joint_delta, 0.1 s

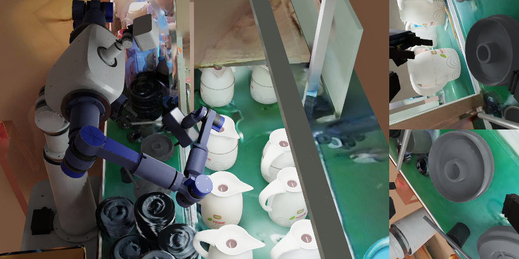R joints 16 79 16 -90 91 81 27, 282 -7 158, -41 41 -82, 58 -57 -58, 81. L joints 51 55 13 -131 74 67 20, 124 102 153, 72 -56 -40, -32 25 -92, 81. Camera 271 -1568 1774, 5 70 -71, 100 -7 0

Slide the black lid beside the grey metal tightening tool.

R497499499503501505488501 L500500500500500500500501
